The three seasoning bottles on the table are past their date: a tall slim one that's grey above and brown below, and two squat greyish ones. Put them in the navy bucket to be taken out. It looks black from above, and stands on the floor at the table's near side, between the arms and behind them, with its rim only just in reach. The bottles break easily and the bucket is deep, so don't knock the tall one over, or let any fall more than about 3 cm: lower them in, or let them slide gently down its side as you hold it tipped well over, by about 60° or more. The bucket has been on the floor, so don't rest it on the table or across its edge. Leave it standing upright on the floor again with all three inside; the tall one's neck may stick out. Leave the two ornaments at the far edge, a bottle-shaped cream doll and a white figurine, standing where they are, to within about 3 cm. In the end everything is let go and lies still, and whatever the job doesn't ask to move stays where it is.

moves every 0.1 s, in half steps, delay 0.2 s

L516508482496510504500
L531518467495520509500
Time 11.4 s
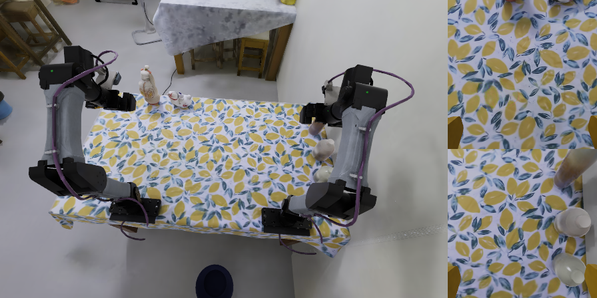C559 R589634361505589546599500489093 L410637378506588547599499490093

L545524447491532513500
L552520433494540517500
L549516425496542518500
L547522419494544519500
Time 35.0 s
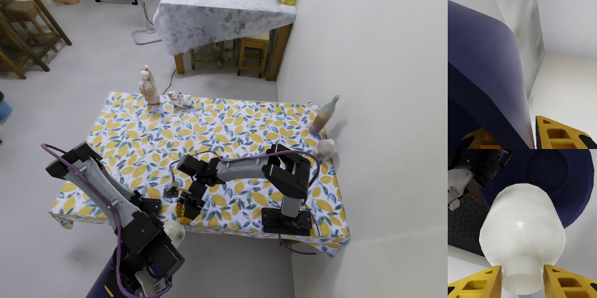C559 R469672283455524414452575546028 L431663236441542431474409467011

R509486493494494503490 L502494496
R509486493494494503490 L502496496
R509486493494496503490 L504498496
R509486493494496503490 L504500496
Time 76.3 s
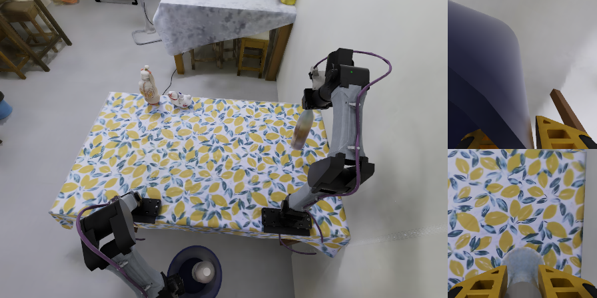C559 R584635379505588546600493502019 L457728234490599497407490464011

R406476443507444505490
R406478439509442505490
R406480437509442507490
R405482435509442507490
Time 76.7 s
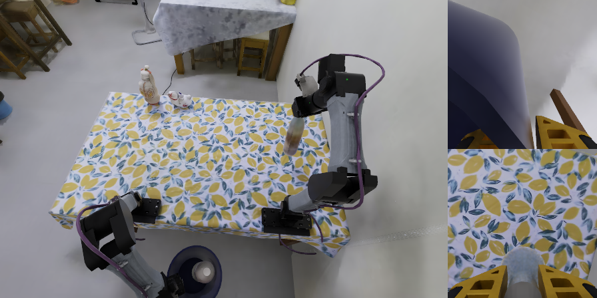C559 R572635371494589545597494525019 L457728234490599497407490464011

R405482435509442509490
R408484436507442511490
R409484434507442511490
R409486432507440513490
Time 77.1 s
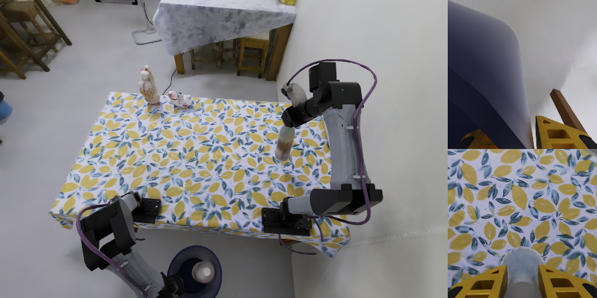C559 R559634361480588543587495550019 L457728234490599497407490464011

R409486430507440513490
R411486426507440515490
R413484426507440515490
R414484424508438517490
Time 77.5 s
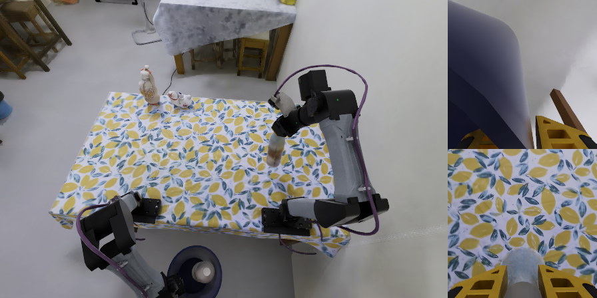C559 R550635353470588537574497567019 L457728234490599497407490464011

R414484424506438518490
R414484420504436520490
R416484418502436520490
R418482415502436522490
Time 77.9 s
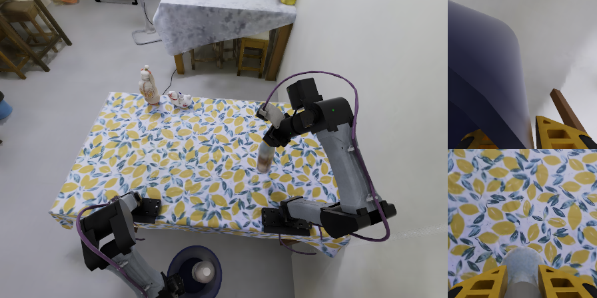C559 R539635343459586529554497584019 L457728234490599497407490464011

R421482413500436522490
R423480409498436522490
R425478407498436524490
R429478404496436524490
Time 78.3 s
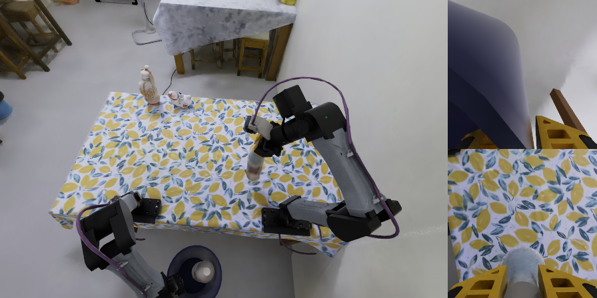C559 R527636331448584514525499597020 L457728234490599497407490464011

R433478404494436525490
R435474406494434525490
R435474406493434527490
R437476404490434525490
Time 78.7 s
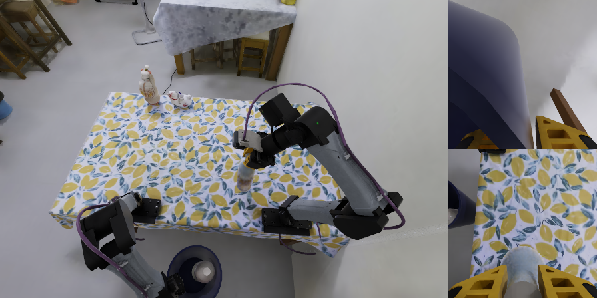C559 R520636321444583500501501600020 L457728234490599497407490464011

R435480404488434525490
R435482406486434523490
R435480406486434525490
R435478406487436527490
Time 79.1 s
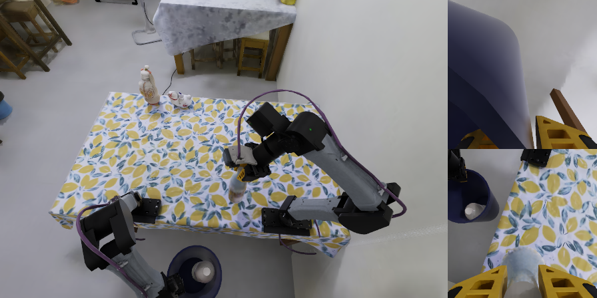C559 R514636308444581482473503596020 L457728234490599497407490464011

R435474404485434528490
R436474402483434528490
R438474401483434528490
R442468399483434532490
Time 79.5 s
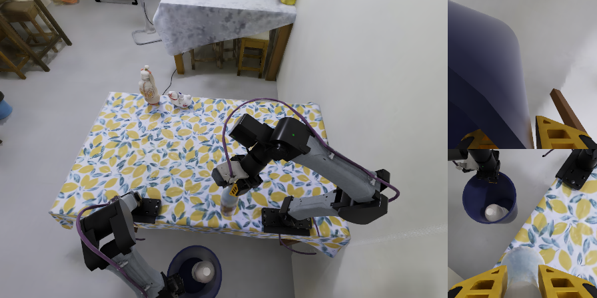C559 R507638296450579465447504585020 L457728234490599497407490464011

R444462395483434534490
R444458393481434536490
R444456393481434536490
R446456393480436538490
